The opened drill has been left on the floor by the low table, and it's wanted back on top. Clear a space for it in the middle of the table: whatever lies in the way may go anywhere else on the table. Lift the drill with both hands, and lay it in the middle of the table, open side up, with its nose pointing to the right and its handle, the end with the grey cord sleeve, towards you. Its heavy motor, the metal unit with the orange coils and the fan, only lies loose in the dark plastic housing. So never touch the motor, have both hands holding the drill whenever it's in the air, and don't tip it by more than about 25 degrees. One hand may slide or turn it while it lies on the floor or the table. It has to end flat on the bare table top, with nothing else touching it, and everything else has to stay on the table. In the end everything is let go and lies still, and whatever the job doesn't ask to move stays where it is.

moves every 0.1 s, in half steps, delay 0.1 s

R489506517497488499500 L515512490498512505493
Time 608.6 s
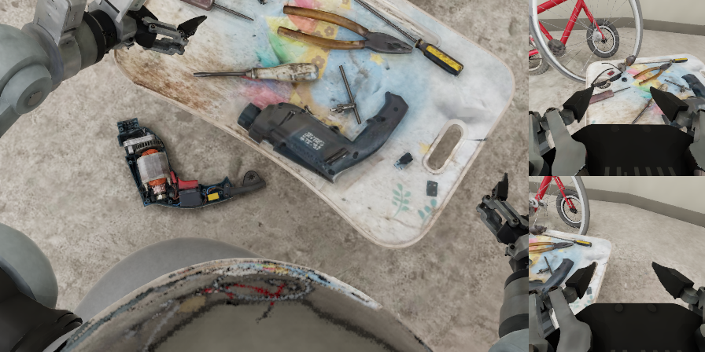C579 R590708282536556575590499457093e584668139 L471709355558557557570499429093e368664244

R478512536495476498500 L533526479497524508493
R470520556492462495491e578464553 L550544468494540513483e466424605
R463526570489454494491e589458571 L561556459492550518486e471402642
R469528574486450492488 L563562457492554523479
R467528575487448494492 L563562458491552521485
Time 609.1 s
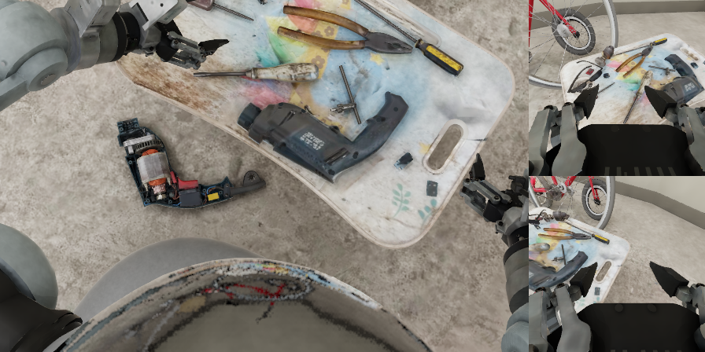C579 R581712294513560579599496487085e596663150 L483717347567566535545502411075e364652264

R470526574489450494490e556486590 L558558462492550518479
R470526572489450494493e554482601 L557556465494550517485e552524591
R472526571488448492491 L544544475495538515486e547538561
R472526573487450494493 L534528487497524510492
R469526574487450494491 L516514496498510505495
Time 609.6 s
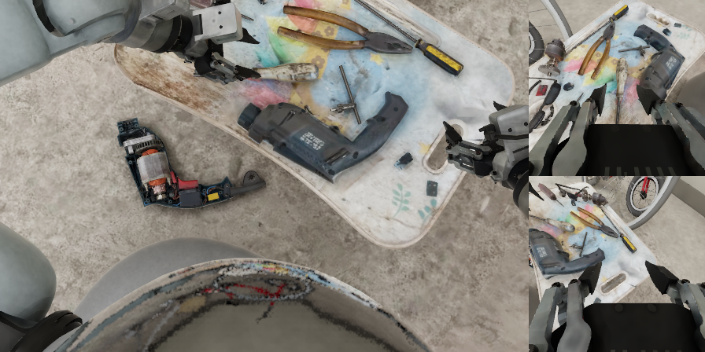C579 R573717310483567572595492530074e607661170 L496729338565576504507500400052e373651288

R470526574487450494493e527472637 L506504500
R469526576489450494490e519462645
R474528577488450492493 Le497482510
R471528575487450494490 Le498478511
R470528578487450494493
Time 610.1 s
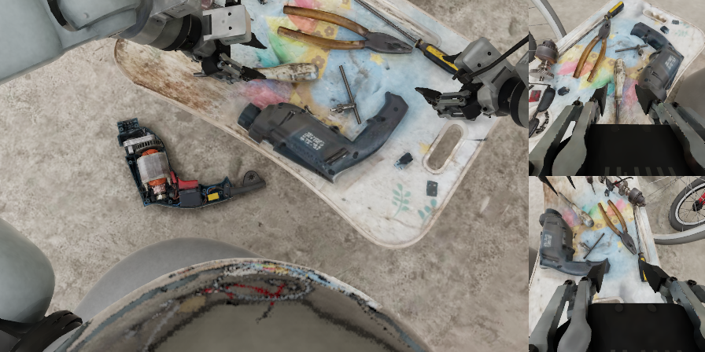C579 R562723329454575547566494575060e610656208 L498730338563578501503499400047e375652291

R473528579489452494490
R473528579489454494493
R485524561491468493493
R495518547493480494500
R504512522497492497500 Le498486507
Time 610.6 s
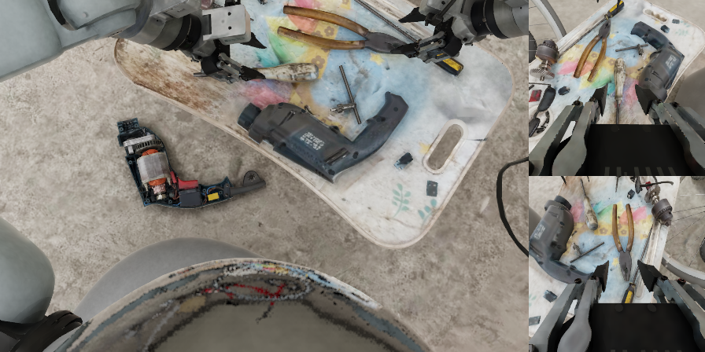C579 R553729346444580520532499595048e597650244 L498730338563578501502499400047e375651292

R505506509 Le498486507
R508502499
R504502500
hold
hold
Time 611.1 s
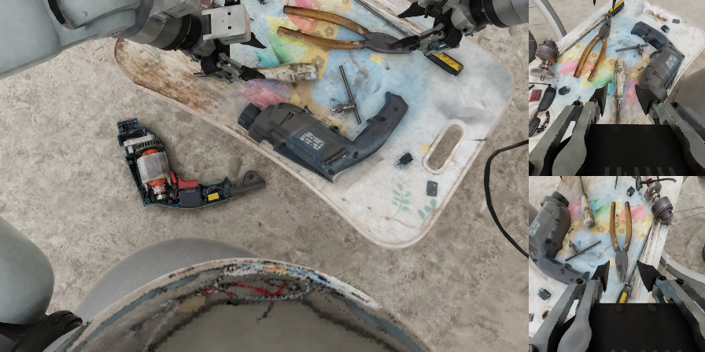C579 R554729348444581518530500595047e592649249 L498730338563578501502499400047e375650293

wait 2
R492518501 L513518501500504500500
R482536505500498500500 L529534502500508500500
R468558506 L545552500499506498500
R461568509 L550560502499504498500
R466558507 L540552499
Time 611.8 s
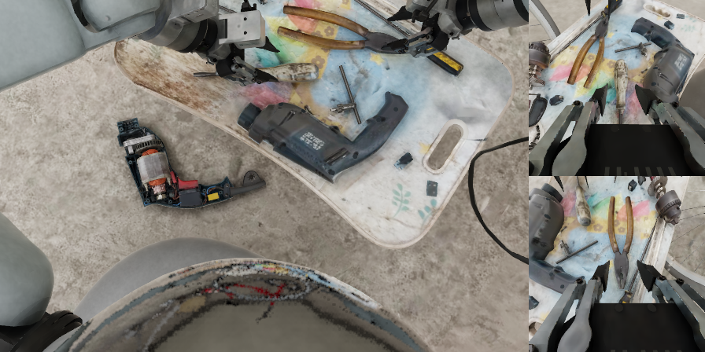C579 R550737350444581518529499596047e589652251 L505738338563577499498500400047e380657294

R475542503e471510520 L530538501
R493520503498500501460e485500512 L513518501501500502460e512506510
R500508500499498498460 L504508499500500500460e504496509
R503500503499500498462 L499500503500500500462
R502500499500500500470 L500500500500500500470
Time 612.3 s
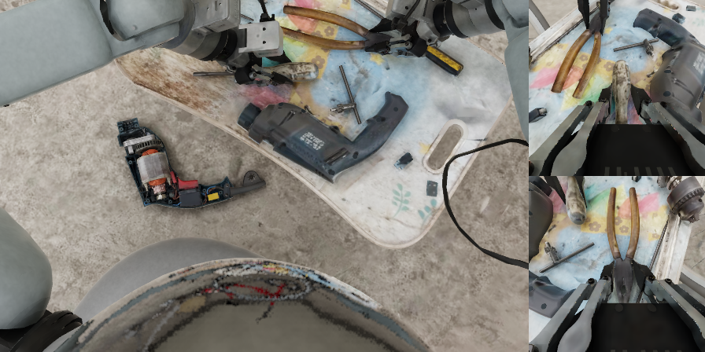C579 R545744350444581517529500596031e584654254 L510744338563577498498499400031e386663296

R502500499500500500470 L500500500500500500470
R502500499500500500470 L501500497500500500470
R502482499 L501488497
R502466499 L501478497
R501440502 L502472499
R496422506 L503470501
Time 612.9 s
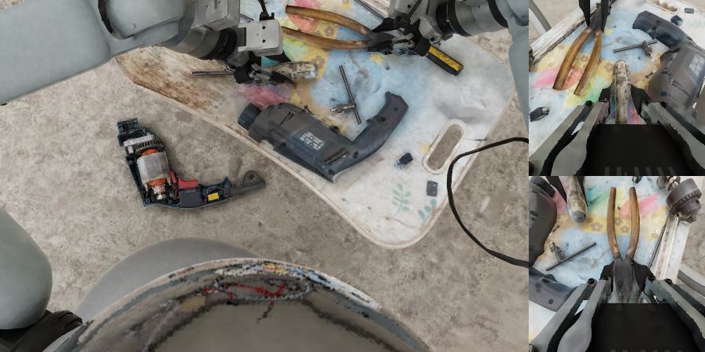C579 R546741350444582516529501596031e586653254 L510742338563578498498499400031e385662296

R494430507 L502480499
R494446507 L503490501e498484511
R496472501 Le500486511
R497484503
R497490503
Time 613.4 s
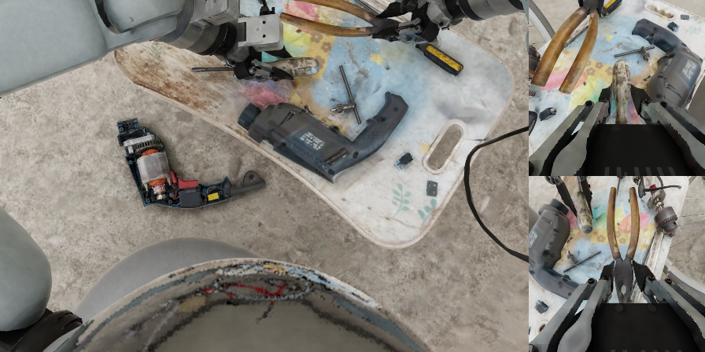C579 R546730350444582516528500596031e589648252 L510739338563577498498499400031e384659298

R497492503
R497492503
R497492503
R497492503
R497492503
R498492501
R500494500
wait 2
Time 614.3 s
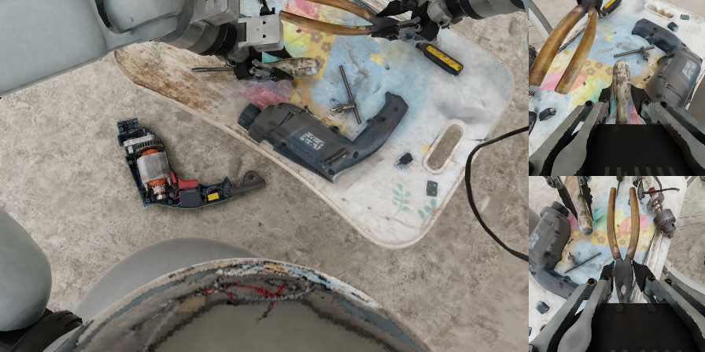C579 R545729350444581516529500596031e591649251 L510739338563577498498499400031e384659298

hold
R510498488500514500490 L481500512500498500490
R522498474500528500490 L460500524500494500490
R533502453500542500490 L426504541499488503490
R533502440501550502490 L408506550499486503490
R528498433501552502490 L397506561501484502490
R527498436501552502490 L398506559501484502490
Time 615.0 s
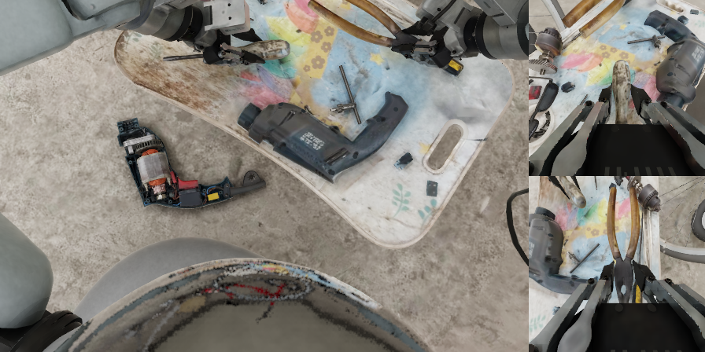C579 R553729343452582532557500583031e602652234 L498738345564577502504499400031e378652296

R524496439503552501490 L403512554501486502490
R526496441503554501490e556426423 L409514552499488503490
R535502435499552496490e549420438 L441528529499492503490
R539504434499554496490 L473540515
R535504435499554498490 L495532498498500501516
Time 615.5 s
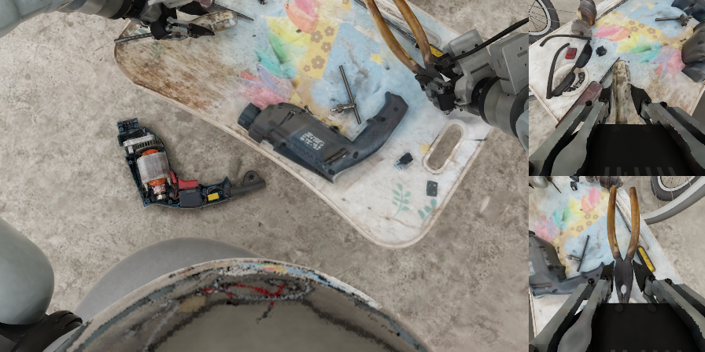C579 R564729328477581554592501539031e614647210 L477741358563577510515500401031e373642293

R528502438500554500490e504510443 L494516496498500501516
R530496444502554499490e504506454 L496504500500500500514
R533498442502554499490 L497504499500498500506
R536502437500554500490 L497506497
R536500439500556500490 L497504497
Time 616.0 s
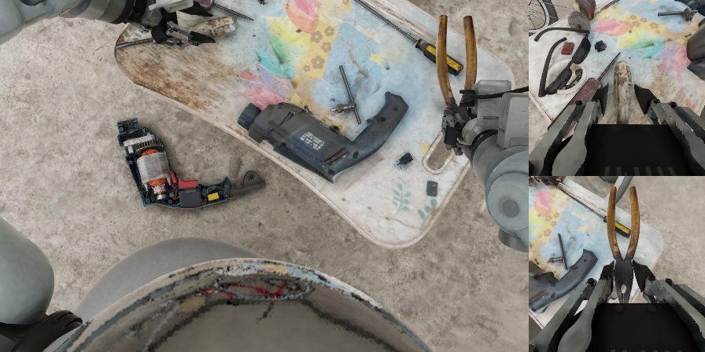C579 R573729313507581558599500488031e615649197 L477744358563577510515500401045e373644293

R528536455500542500490e491522488 L497504497
R514574471500526500490e488532496 L497504497
R508584482500512500490 L497504497
R503570490 L497504499
R501538497499500498519 L497504499
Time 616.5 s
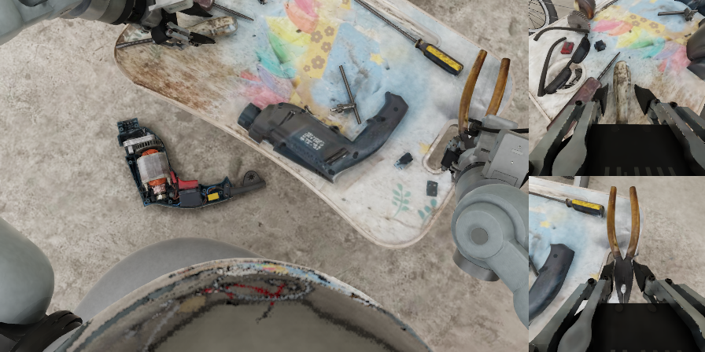C579 R578741305522581554592501462031e613655194 L477744358563577510515500401045e373644293

R499516498499500498519 L497504499
R500504500499500498517 L497504499
R501504497500500500507 L497504499
R499504498 L499502498
R503504497
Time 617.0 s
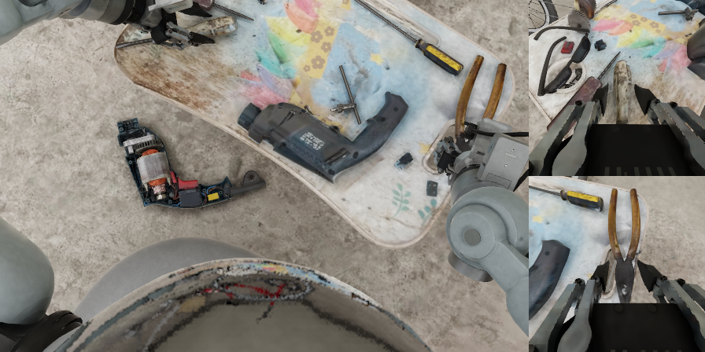C579 R578743305522581554592501462049e612657194 L477744358563577510516500401045e373644293

R503504497
R503504497
R501504497
R501504497
R501504497
R501504497
R501504497
R501506497
R501504497
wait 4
R494478483 L481478496
R487454466 L461456494
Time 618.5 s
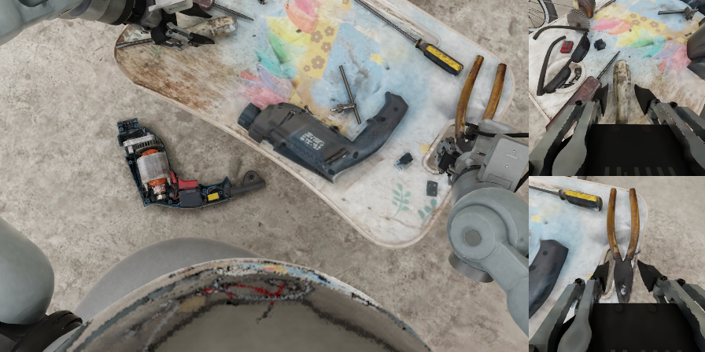C579 R578744305522581555592501462049e612657194 L477744358563577510516500401045e373644293

R462422468500492500500 L431432488500498504500
R441404474500484500500 L415422475498494507500
R411426519503466501500 L400454446498480518500
R394460558503454501500 L394494414494466528500
R388488577502452499495 L398532379486456529507
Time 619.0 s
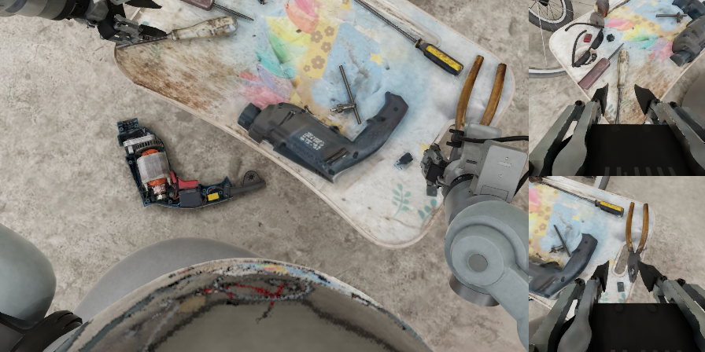C579 R565728301513581556597500477049e614652193 L456730352554582516528501404045e369609291

R395498577502454499495 L408538383485450527507
R398508574500454500487 L428556386483442522508e516468507
R403514572499456498489e484484603 L448564398484438519505e503516514
R429514555499468498488e489472588 L473574408484434515506
R454510541501478497493 L491574420485434510505
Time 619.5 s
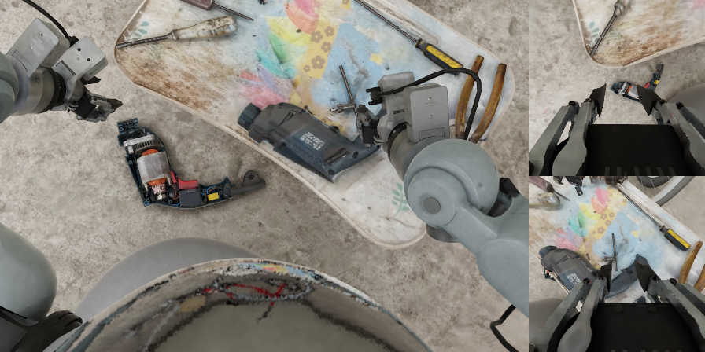C579 R539729318489581558599501517036e611653214 L435742327524594526572501431054e373596291

R483506522501488497500 L509574434485434506506
R494502507e504466526 L517572449486432503500
Re507454525 L528566461487430501500
L530562471488430502500
L536558477489430500500
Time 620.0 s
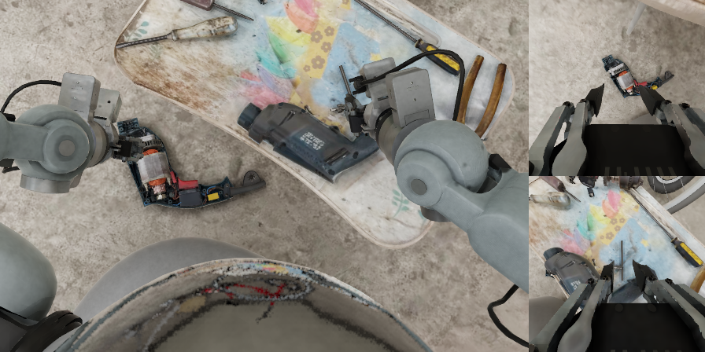C579 R535730322486581557597500524031e611646222 L438759311505597522598499480060e368624291

Re502468521 L538556481489430498500
R496498501e503458525 L537552484488430496500
L537548486487430494500
L536544488488430492500e522586462
L537542490488432492500e520580452
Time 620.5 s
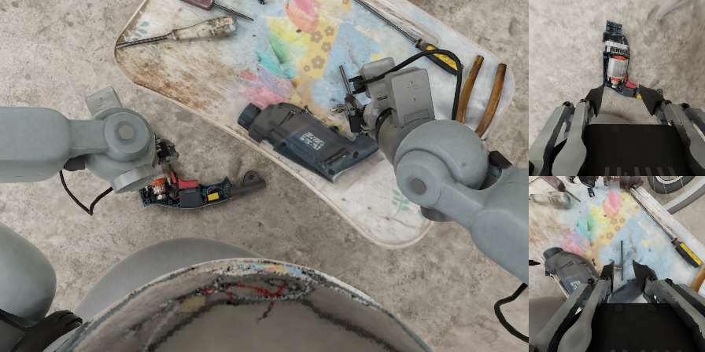C579 R535730322486581557597500524031e611640226 L450773303498600509588498547060e374655285

Re499468520 L533540485488430490500
Re500462522 L534536487489430487500
L532532488492430484500
L534530487494430483500e514566398
L531528486494432483500e522572369
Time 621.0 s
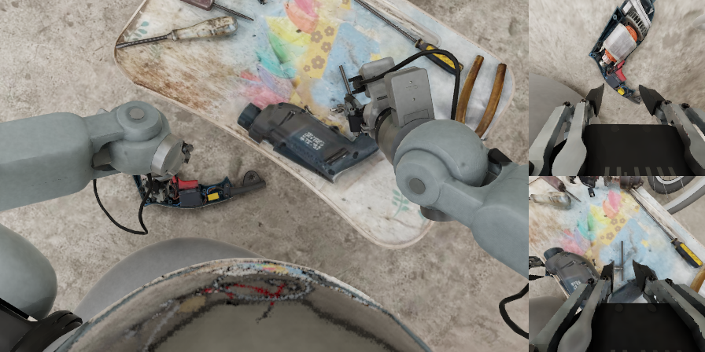C579 R535730322486581557597500524031e611635228 L461781301507600501549496587060e377670274

Re498480511 L534526483495430481500
Re497476514 L528522489497434480500
L527520487497438482500e561550352
L516514492498452488500e566542370
L515510488496466491500
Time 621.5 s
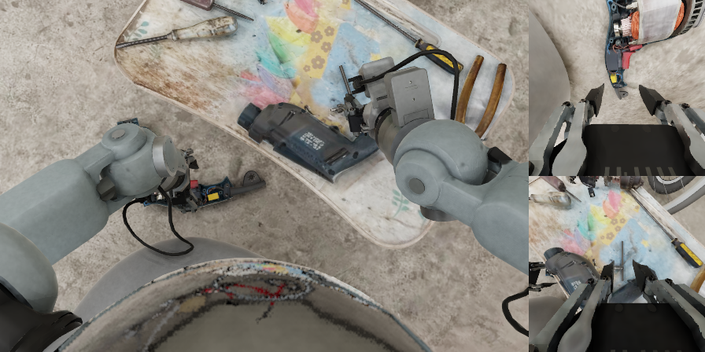C579 R535730322486581557597500524031e611632230 L471787298524597507489496599060e387687239

L500504500500484496500
Re498490507 L499504498e512504480
Re498490507 Le508504493
hold
hold
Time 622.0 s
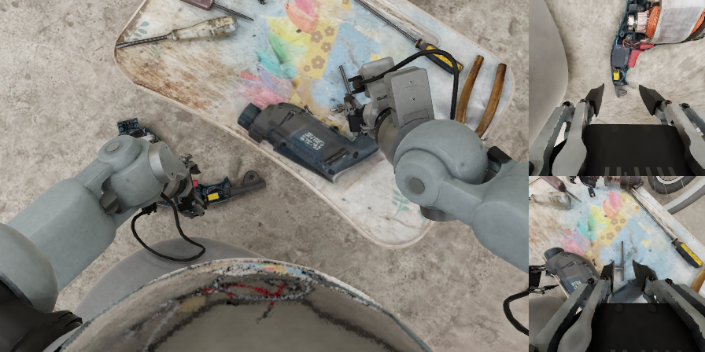C579 R535730322486581557597500524031e611631231 L472788298526596509478497598060e394690228

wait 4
R498518511 L507522502
R496536523 L513546501
R496558534 L519572499e558534488
R494568541 L522588500e567538491
R496558534 L516574498
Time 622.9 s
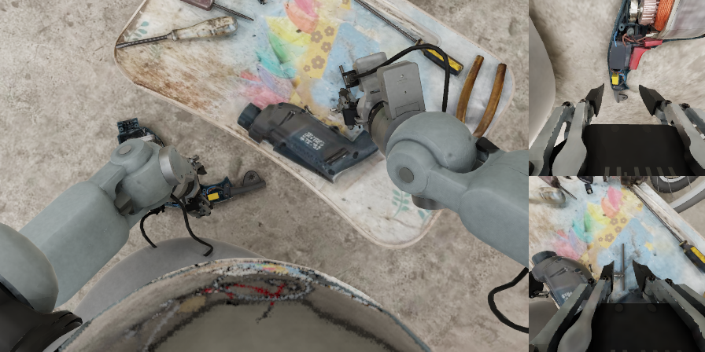C579 R534737327485581557597500525031e608635235 L476797299526596510479496598060e400693227

R497544525 L507556502
R501522513498502501468 L504530499498500501460
R501510504498502501468 L503512497498502501460
R502502499500500500477 L501502497500500500460
R499502498500500500495 L501500497500500500460
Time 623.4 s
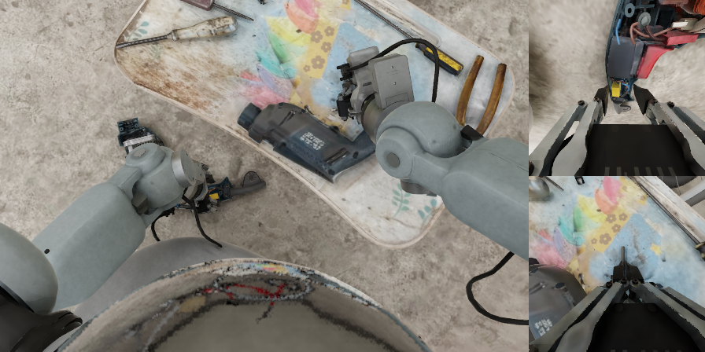C579 R533744332486581557597500524005e604639239 L477807299526596509478497598041e407697228

L501500497500500500460
L501500497500500500460
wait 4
R499476498 L493496498499506503490
R499448498 L485492499500510504490
R505418485 L463492504499522509490
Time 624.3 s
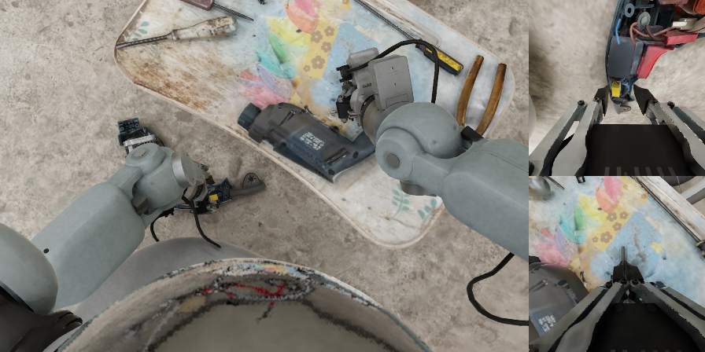C579 R533742331486582556597501523005e605638238 L477807298525597507481498598042e405697230

R511408468 L443492509499530513490
R521442426 L425494518500536517490
R528474399 L424494519502540516490e463482538
R532498378 L420494516502542516490e465480526
R531498379 L420494514502538516490
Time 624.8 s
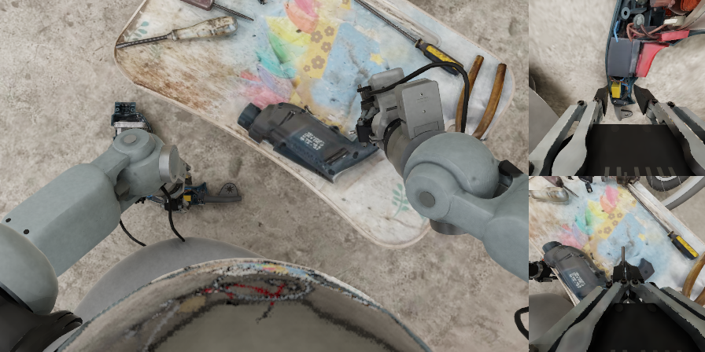C579 R539730315486581557597500523005e614630224 L462806297515599499511499599042e395692239

R529496382 L413496512504538516490
R529496382 L415496507506540515490
R518536418e510520419 L413496503506542515490
R507576457e498546467 L416496505506542515490
R504580481 L416496505508540514490
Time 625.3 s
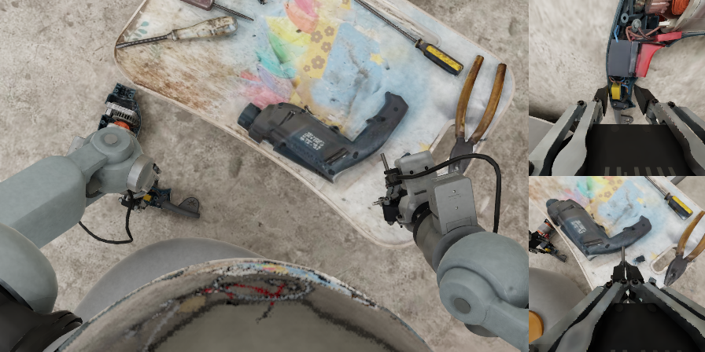C579 R545734291486581557597500524005e620630201 L442805297502600499546500589042e383683246

R507562495 L416494505507538512490
R501530504500500500523 L416494500507538512490
R501512502499500498523 L416496498507540512490
R501500502502500499520 L422496493506540510490
R499502498500498500508 L424496493508540510490e466450507
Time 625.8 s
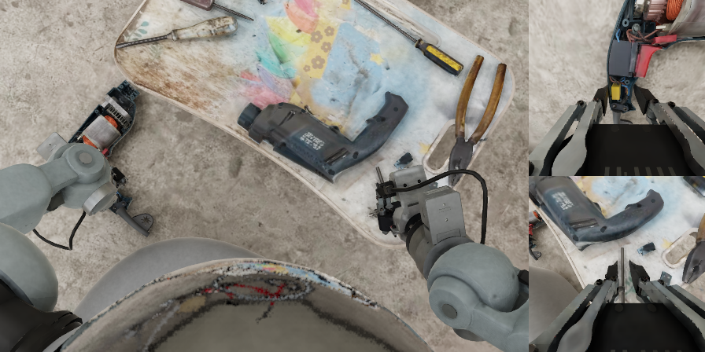C579 R546744289486581557597500523022e619635201 L423804296494600506574501567042e373671251

R502482484 L427496494508542510490e468450506
R510462470 L432496490507542508490
R501430457500496500500 L443496490507544506490
R488412447500492500500 L450498487507544506490
R432442475500480500508e502492495 L461500487507544506490
